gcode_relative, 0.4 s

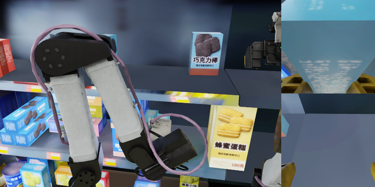R 274 -248 319, 84 3 -55, 4 -100 0, 94. L 195 42 63, 93 -1 -36, -1 -100 0, 34. Camera -401 4 487, 91 15 -38, 16 -99 0

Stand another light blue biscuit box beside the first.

T2 G91 G1 X0.3 Y0.6 Z-0.6 A0.2 B0.1 C-0.1 S62.4
